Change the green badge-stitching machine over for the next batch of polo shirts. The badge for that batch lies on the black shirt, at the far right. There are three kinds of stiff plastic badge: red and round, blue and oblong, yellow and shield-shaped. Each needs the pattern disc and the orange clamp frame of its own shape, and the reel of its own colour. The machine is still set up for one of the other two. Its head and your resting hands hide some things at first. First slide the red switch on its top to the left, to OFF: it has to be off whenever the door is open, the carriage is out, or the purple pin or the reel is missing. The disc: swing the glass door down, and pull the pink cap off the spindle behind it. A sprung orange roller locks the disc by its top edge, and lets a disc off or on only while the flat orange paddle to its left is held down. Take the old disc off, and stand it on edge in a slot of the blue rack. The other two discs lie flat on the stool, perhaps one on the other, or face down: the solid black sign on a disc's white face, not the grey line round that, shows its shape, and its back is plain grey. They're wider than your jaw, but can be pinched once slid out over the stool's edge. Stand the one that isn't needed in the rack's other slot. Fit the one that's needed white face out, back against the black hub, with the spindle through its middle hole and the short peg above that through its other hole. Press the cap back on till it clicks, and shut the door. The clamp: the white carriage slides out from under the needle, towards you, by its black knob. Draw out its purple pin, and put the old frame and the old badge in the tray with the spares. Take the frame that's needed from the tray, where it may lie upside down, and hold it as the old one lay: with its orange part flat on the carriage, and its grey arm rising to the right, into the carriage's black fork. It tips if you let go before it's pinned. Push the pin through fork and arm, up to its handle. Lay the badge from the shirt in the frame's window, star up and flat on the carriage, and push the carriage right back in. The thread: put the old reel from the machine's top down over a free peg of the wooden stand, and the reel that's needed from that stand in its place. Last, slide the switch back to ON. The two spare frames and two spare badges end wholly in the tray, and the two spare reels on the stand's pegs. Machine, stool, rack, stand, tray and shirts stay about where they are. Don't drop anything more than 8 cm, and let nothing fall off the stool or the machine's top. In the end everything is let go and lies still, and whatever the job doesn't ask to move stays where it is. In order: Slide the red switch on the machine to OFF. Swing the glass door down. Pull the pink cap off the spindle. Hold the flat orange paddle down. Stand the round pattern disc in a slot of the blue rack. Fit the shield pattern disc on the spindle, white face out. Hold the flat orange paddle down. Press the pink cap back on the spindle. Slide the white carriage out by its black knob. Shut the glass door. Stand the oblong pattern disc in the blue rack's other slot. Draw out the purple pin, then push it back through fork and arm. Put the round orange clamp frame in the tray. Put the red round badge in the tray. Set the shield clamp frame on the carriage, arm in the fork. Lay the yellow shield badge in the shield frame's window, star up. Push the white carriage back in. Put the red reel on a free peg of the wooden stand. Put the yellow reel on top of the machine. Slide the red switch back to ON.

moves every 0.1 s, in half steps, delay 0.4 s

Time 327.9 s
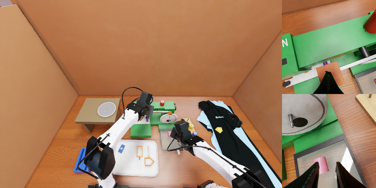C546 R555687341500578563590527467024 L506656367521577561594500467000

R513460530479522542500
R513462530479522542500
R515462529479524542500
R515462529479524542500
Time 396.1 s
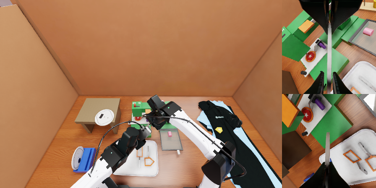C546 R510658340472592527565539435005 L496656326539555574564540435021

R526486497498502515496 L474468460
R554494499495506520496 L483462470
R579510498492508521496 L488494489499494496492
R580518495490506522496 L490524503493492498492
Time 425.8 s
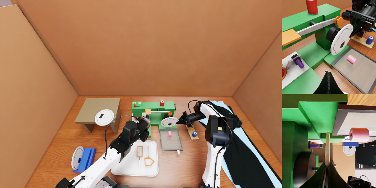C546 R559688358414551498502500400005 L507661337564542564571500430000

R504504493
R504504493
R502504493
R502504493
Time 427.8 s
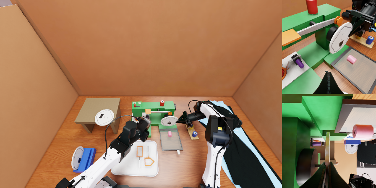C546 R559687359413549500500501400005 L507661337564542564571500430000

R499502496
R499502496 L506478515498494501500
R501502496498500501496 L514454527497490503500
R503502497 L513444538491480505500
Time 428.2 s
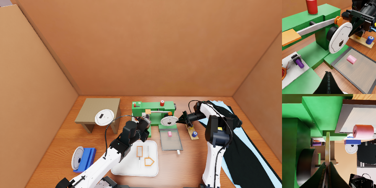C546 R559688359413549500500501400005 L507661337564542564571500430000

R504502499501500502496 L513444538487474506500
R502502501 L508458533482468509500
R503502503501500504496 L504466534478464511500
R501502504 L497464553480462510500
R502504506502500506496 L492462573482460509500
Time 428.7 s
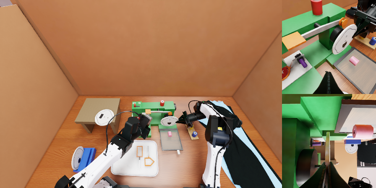C546 R559688359413549500500500400005 L508658340558549565575499434000

R502504506 L492466588486464508500
R502504506 L494470593488468508500
R502504506 L492474588491474505500
R502502506 L493478581493480504500
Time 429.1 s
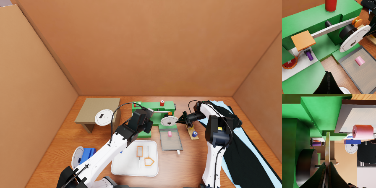C546 R559688359413549500500501400005 L508655345542564564585498447000

R502502506 L493482577495484504500
R502502508 L498492563498488501500
R502500508 L500502548502490499500
R502500506 L498532521498494501500
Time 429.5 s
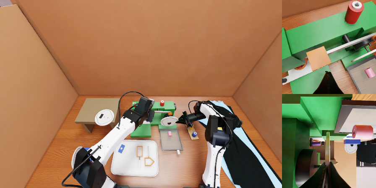C546 R558688359412548500501501400005 L508652358528572563592499460000

R501500504 L496550509497496503500
L491568498493496504500
L490578495489496505500
L494564500493498504500
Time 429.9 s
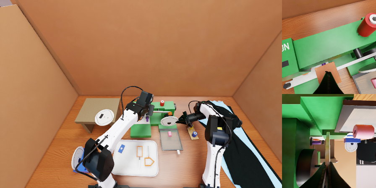C546 R558688359411546500501501400005 L507653367524574563594500465000

L495550504
R498500507 L494542500495498504500
R495500512 L493538498493498504500
R494500514 L493532498493498504500
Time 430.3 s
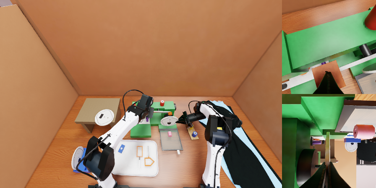C546 R558688360411546500501501400005 L507660367523575562594500465000

R494500514500498500496 L493532498493498504500
R494500516 L493532498493498504500
R494500516 L493532498493498504500
R494500508 L493530498493498504500
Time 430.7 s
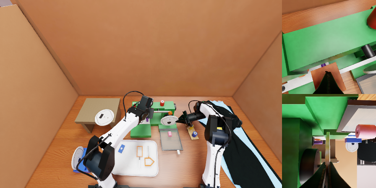C546 R559688361411546501500501400005 L507662367523574563594500465000

R495500512 L493528498493498504500
R496500516 L493526498493498504500
R496500516494502502496 L495520497495498504500
R496500516 L497508497
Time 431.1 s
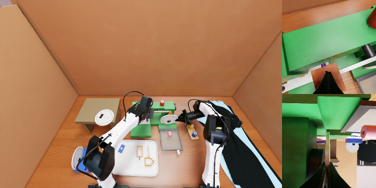C546 R559688364411546500501503400005 L507662367523574563594500465000

R496500514 L499502496
R498500513 L499502496
R498500513 L499502496
R496500514 L499502496
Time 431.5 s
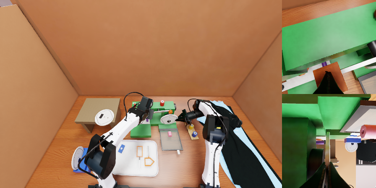C546 R559688364411546498503501400005 L507665367522576561594500466000

R496500514 L499502496
R498500513
R498500513
R496500514
R496500514
R498500513
R498500513
R496500514
R496500514
R498500513
R496500516
R496500516
R496500516499504502496
R497502518499506504496
R497500518499506504496
R496500516499506504496
R496500516499506504496
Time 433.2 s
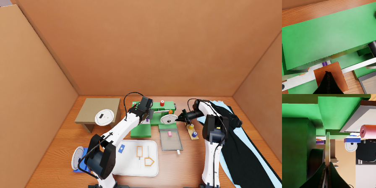C546 R558688364411546498503501400005 L506665367521576561594500467000

R496500516499506504496
R496500516499506504496
R496500516499506504496
R496502516499506504496
R496500516499506504496
R498500515499506504496
R496502516499506504496
R497500518499506504496
R496500516499506504496
R497500518499506504496
R499502511500506506496
R499504504500506506496
R498504501498506509496
R498504494499506511496
R498504494498506509496
R499504490496504507496
R500502487495502504496
R500502487
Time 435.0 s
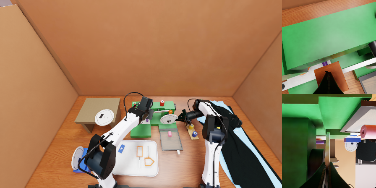C546 R558688364411545498503502400005 L506665367521576561594501467000

R501502489
R501502489
R502502491
R500502494
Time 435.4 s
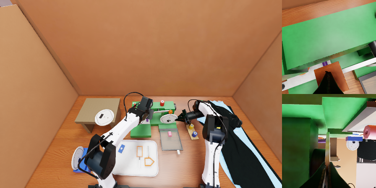C546 R558689365410543500501503400005 L506665367521576561594501467000

R500500500
R498500507
R500500513
R499498519
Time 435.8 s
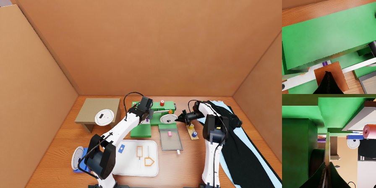C546 R558689364409541501500501400005 L506665367521576561594501467000

R499500517
R498500515
R497500511
R497500511
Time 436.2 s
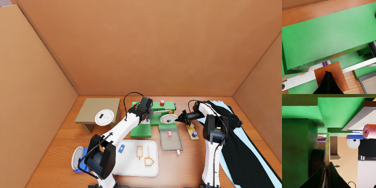C546 R558689364409541501500501400005 L506665367521576561594501467000

R497502511
R497500511
R496500509
R498502507
R498500507
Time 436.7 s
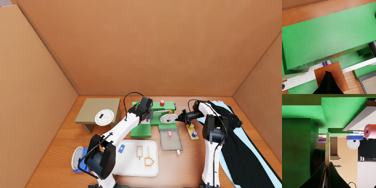C546 R558689365409542500500501400005 L506665367521576561594501467000

R497500505
R497500505
R497500505
R497500505
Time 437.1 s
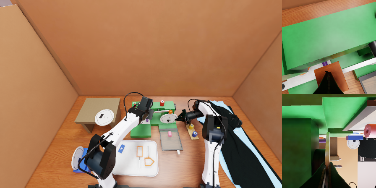C546 R558689365409542499501500400005 L506665367521576561594501467000

R497500505
R497500505
R497500505
R497500505
R497500505
R497500505 L502470501501500498500
R497500505 L505440503505502496500
R497500505 L511410509510502493500
R497500505 L517410516514502490500
R497500505 L514424511510502493500
R497500505 L509438504505502494500
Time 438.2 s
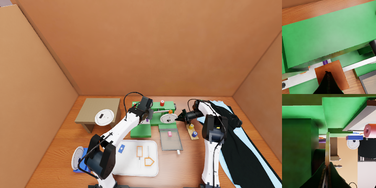C546 R558689365409542499501500400005 L506666366520578560594501467000

R497500505501500502518 L514436513508502493500
R497500505501500502518 L518436518514502490500
R497500503501500502512 L518438520518502489500
R495496497 L518442520516502489500
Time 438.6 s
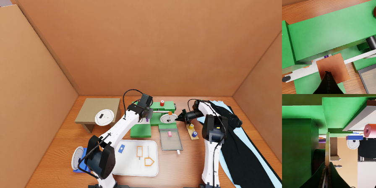C546 R558689365409542499501500400005 L504662364518581556594502467000

R497496497 L518442518516502489500
R497496497 L518440520516502489500
R513472496504502501500 L515450514514502490500
R530446497508504498500 L511464509510502493500
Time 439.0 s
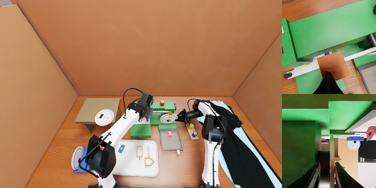C546 R559689367410543500501501400021 L504661364517582555594503467000

R529448498510504497500 L505478503507502494500
R542442500513508494500 L504482499
R546438493510510493500 L501484498
R550430479512510490500 L499486496
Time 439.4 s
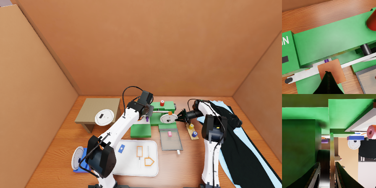C546 R559689366409542500500499400021 L506656366519579558594502467000

R554432465514512490500 L499488498
R544448450514506483507 L499492498
R536464444517502478507
R510480443523492470505
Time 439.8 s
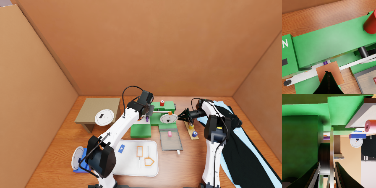C546 R564684366409542505495501400021 L506655367521578559594501466000

R493492442527484465500
R488498443528480461510 L498504499
R486504444528478461509 L498504499
R482508447529476458512 L498504499
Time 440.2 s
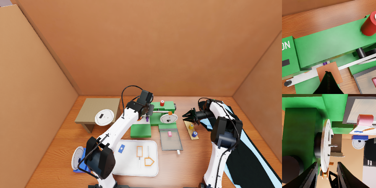C546 R570678361412547512491508401028 L506653367522577560594500466000

R483510449529478458509 L498506499
R484510453529478458500 L498506499
R486508454529478456500 L498506499
R487510456529478456500 L498506499
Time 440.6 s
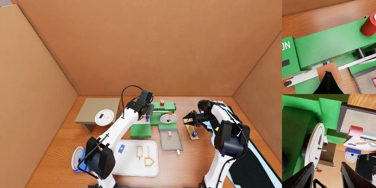C546 R569678354420559515500525403039 L506653367522577561594500466000

R488512458529480456500 L498506499
R488514460529480456500 L498506499
R489516462529480456500 L500504500
R492516465529480456500
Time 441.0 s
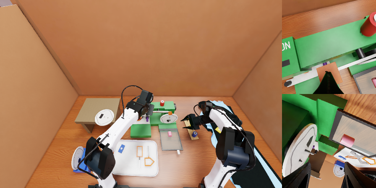C546 R566680349431570518516539409045 L506653367522576561594500466000

R492516467529482456500
R495516470529482456500
R495516470528482454500
R498516473530484454500
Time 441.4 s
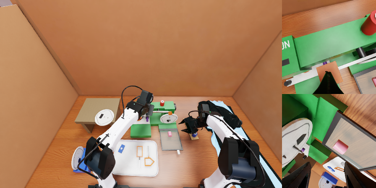C546 R562682345443578525533549419045 L506654366522577560594500466000

R499516475530484454500
R501516477530484454500
R501516477530486452500
R504516478530486452500
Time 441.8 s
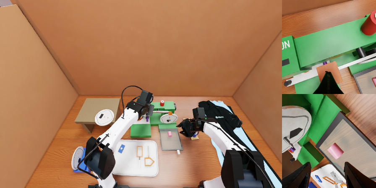C546 R558684343455583533550554432045 L506654366522577560594500466000

R506514479532486451500
R509514481532488451500
R509514481532488451500
R509512483532488451500
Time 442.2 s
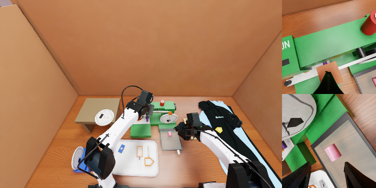C546 R554686340466583543566554448045 L506654366522577560594500466000

R512510484532488451500
R514510483533488451500
R514508483534490453500
R516508483533490451500
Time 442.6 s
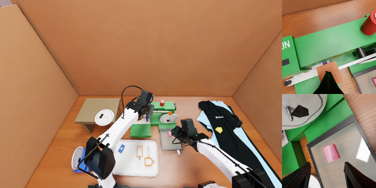C546 R551688338477580555580548463045 L506654366522577560594500466000

R516506483533490451500
R518504482533490451500
R519504480533492451500
R521506479532492451500
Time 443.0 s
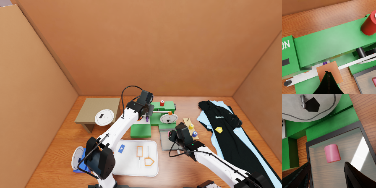C546 R548690337485573567590538480045 L506654366522577560594500466000

R520510477531492449500
R524512483526494455500
R525520486519498457500
R528524496509502468500
